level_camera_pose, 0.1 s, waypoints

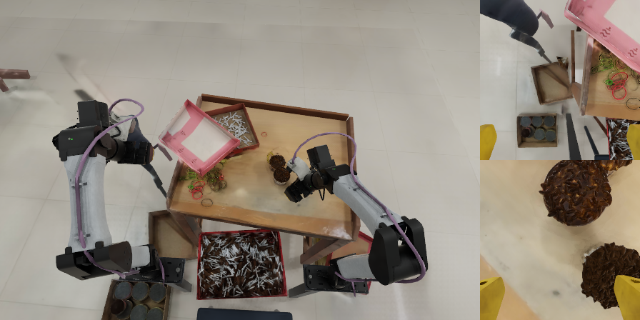R 225 860 403, -29 91 29, 74 2 67, 80. L -313 661 411, 3 89 45, 100 -1 -5, 94. Camera 957, 2 86 51, 100 -2 0
R556715351471591529574502567080 L422665353503589545600499495094

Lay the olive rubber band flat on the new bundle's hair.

R546716349471591530575502567080
